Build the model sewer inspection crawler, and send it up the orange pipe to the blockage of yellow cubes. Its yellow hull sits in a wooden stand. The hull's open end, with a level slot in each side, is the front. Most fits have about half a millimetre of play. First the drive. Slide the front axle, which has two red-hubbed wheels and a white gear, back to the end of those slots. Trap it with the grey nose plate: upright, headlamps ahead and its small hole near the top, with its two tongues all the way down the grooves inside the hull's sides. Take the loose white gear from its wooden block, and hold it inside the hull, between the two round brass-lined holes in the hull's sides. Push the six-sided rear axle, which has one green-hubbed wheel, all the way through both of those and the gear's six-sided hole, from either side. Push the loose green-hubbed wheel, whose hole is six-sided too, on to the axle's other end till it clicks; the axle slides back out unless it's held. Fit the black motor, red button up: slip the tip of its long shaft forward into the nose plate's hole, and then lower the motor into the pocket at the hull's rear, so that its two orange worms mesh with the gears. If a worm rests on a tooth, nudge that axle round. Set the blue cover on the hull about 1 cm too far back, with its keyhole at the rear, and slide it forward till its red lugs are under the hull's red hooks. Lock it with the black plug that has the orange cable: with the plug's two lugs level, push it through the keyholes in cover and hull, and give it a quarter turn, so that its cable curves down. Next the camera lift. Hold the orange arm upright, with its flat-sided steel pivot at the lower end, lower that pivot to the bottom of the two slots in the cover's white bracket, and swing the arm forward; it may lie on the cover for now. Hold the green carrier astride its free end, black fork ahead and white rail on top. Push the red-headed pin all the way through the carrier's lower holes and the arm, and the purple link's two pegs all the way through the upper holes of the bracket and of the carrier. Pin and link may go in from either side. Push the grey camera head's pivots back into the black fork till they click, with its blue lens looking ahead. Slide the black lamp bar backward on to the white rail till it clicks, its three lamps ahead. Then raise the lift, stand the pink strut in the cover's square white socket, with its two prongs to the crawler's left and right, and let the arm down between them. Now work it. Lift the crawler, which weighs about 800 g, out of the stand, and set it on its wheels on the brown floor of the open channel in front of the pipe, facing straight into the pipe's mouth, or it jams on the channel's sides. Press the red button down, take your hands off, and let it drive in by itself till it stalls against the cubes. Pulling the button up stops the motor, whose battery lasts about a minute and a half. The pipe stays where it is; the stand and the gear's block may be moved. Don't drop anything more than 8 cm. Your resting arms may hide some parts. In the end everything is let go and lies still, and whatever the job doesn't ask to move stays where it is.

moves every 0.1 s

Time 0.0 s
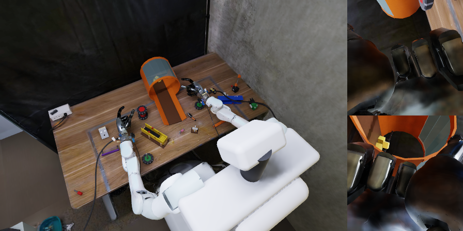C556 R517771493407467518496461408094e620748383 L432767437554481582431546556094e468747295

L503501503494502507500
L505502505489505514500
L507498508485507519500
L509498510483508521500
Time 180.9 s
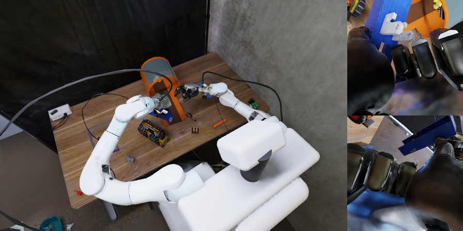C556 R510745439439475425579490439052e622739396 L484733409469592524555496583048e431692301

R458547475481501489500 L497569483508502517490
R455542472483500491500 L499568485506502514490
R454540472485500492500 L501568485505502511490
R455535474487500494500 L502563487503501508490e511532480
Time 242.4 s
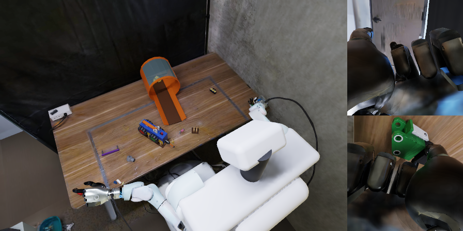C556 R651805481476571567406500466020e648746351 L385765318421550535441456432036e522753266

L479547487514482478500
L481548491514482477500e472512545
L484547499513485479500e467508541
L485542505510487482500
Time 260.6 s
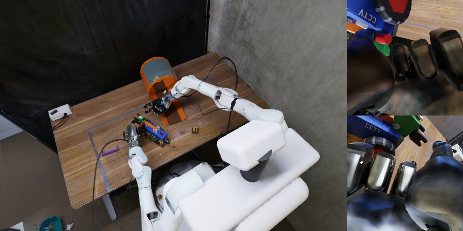C556 R456777443404501474499400499045e572710413 L450778418538563568415495552025e482750269

hold
hold
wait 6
L499482500
L499464500
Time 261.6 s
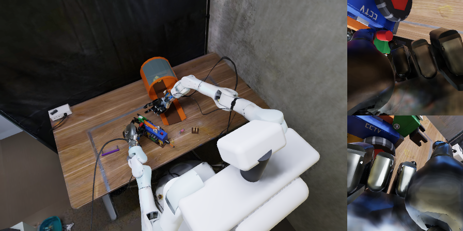C556 R456777443404501474499400498045e572710413 L450777417538563568414496552026e482750269

L488465493494505507500
L477478485488509513500
L465496481484510517500
L464510480482512518500
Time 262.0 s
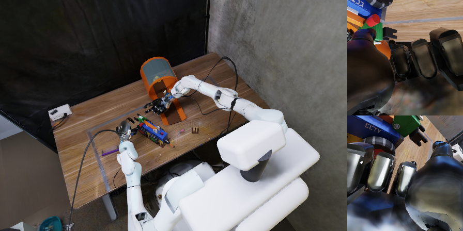C556 R456777443404501474499400498045e572710413 L442770412533580550423492564026e468742268

L464518479481513518500
L462519479481512518500
L463519479481512518500
L465521479481513518500
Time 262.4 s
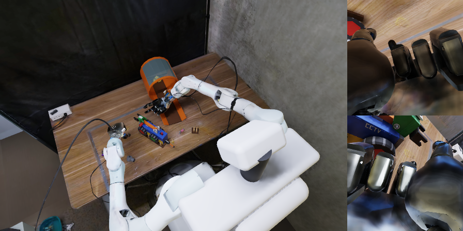C556 R456777443404501474499400498045e572710413 L428778403517596521438494578026e453729269

L466521479481513518500
L466521479481512518500
L467521480481512517500
L468521480481513517500
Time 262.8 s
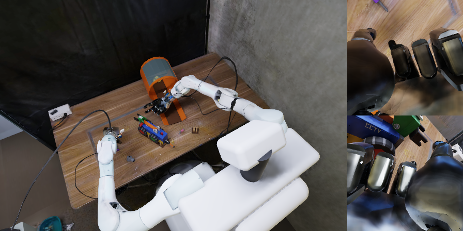C556 R456777443404501474499400498045e572710413 L415787394493600493454502589026e445720275

L470519482483511515500
L473518484485510513500
L479522486489507509500
L483525488493505506500
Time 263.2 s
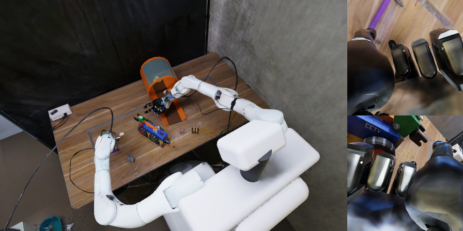C556 R456777443404501474499400498045e572710413 L404795388474594478464512593026e442717281

L492517493497502503500
L499507497
hold
hold
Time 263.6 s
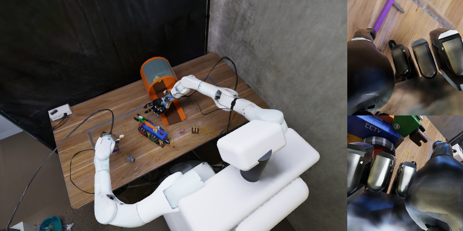C556 R456777443404501474499400498045e572710413 L403798387472593476465513593026e442718281

hold
L500504499
L499506498
L498507497
L498507497
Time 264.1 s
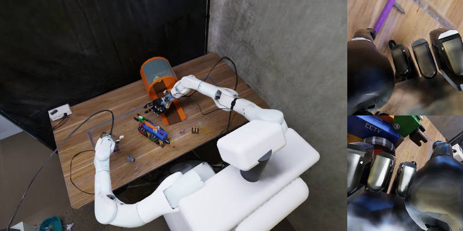C556 R456777443404501474499400498045e572710413 L403799387472593477465512593026e442718281

L498508497
L499508497
L499508497
L499508497
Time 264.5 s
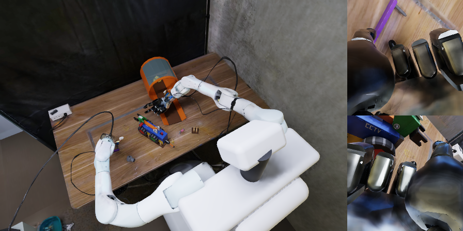C556 R456777443404501474499400498045e572710413 L402802386472593477465512593026e442719282

L499507497
L499507497
L499508497
L499508497
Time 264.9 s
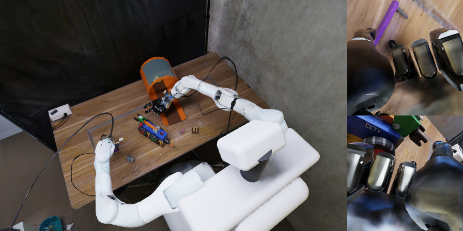C556 R456777443404501474499400498045e572710413 L401804385472593477465512593026e443719282

L499508497499500499494
L498508497499500499494
L498506498
L498505498500500500494
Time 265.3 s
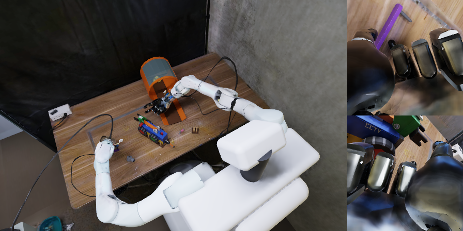C556 R456777443404501474499400498045e572710413 L401807384473593476465513593023e443720282

L498506498500500500494
L498507498
L500506498
L500503499
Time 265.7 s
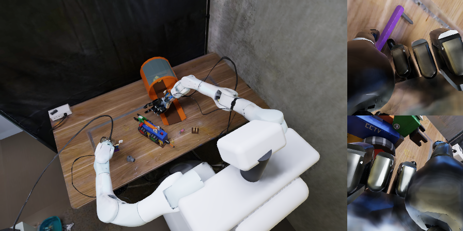C556 R456777443404501474499400498045e572710413 L400808384473593476465513593017e443721283

L500500500
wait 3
L500501500500500500495
L500502500500500500495
L500502500500500500487
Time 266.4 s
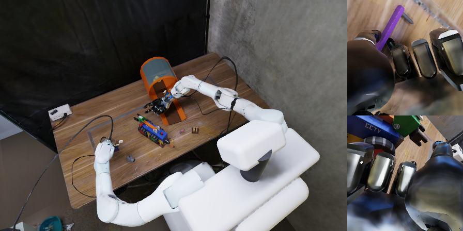C556 R456777443404501474499400498045e572710413 L400809384473593476465513593009e443721283

L500501500500500500489
hold
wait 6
R506494490495502497500 L503481501500502500497
R513487480490503493500 L507462502501504500497
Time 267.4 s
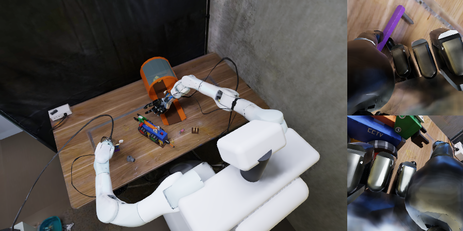C556 R458776440403504475495400503045e574711414 L402805384473593476466514593006e442719282

R514485480490502494500 L523454509504515501497
R512488487493502496500 L540460513505525501497
R510491488493502497500 L553468515505530500497
R510491487493502496500 L552470515505530500497
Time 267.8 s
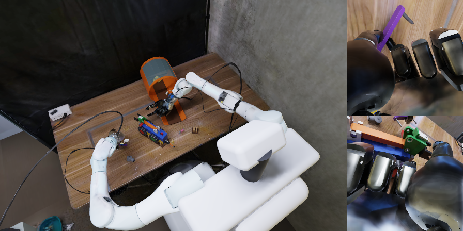C556 R462771434403509477488402514045e580715414 L418791389468594493500507600006e440712278

R509493488494502496500e512504503 L551469516505530500497
R507492489495501497500e514501505 L551468516505530500497
R511500492497500495500 L551469516505530500497
R511498493496501496500 L550470517506529500497e497504520
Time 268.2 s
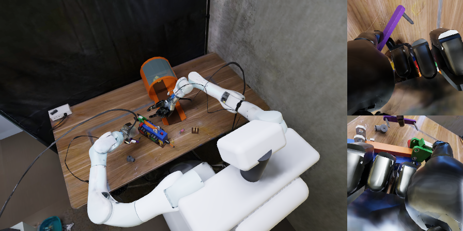C556 R465768429403512478483404521045e583716415 L439780394469594513541501591006e438709282

R505497494497501498500 L545473517505525500497e498505522
R503500499e509494506 L540474517505522500497
Re509490509 L530480518504515500497
R504503503 L525487519502510500497
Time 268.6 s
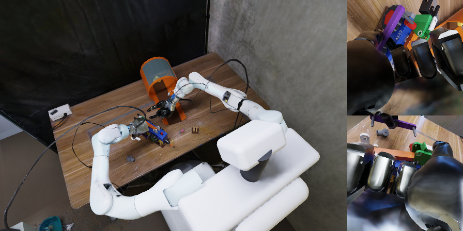C556 R465767428403512479483404524045e585716416 L453773399474593524563497578006e437711289

R503502502 L513493512501505500497
L504496505e497494503
L498498500e497493497
hold
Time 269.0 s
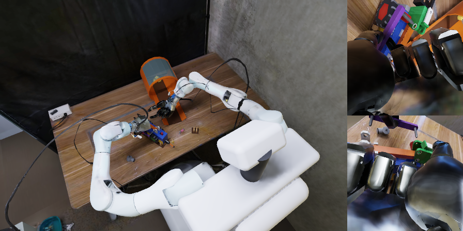C556 R466767429403513478482404523045e586715416 L456772402475593526566497575006e437711293

hold
hold
hold
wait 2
L502501503500499500497
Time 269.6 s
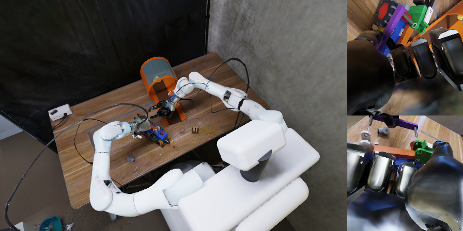C556 R466767429403513479482404523045e586715416 L456772402475593526566496575006e437710293

L504502505499498501497
L504503503
L504502502
L502501502e497494500
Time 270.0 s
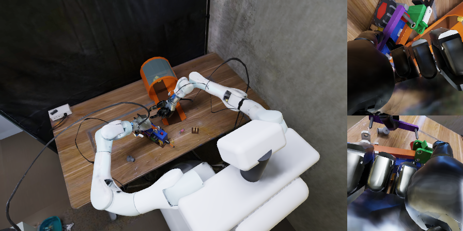C556 R466767429403513479482404523045e586715416 L457772403474593525565497576006e437711294

L503501503e497493500
L502501502
L504502502
L503502503
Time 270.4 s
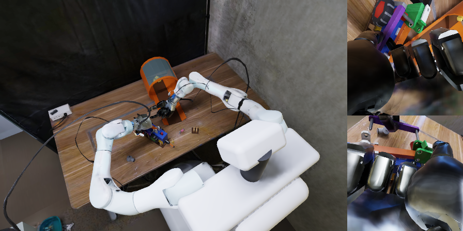C556 R466767429403513479482404523045e586715416 L458772404474593525565498576006e436709294

L504502503
L503502503
L503502502
L502501501e499497500
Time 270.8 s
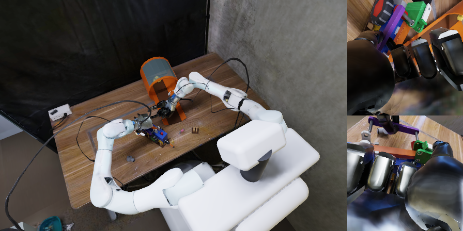C556 R466767429403513479482404523045e586715416 L458772405474593525565498576006e436710295

Le498496499
hold
hold
hold
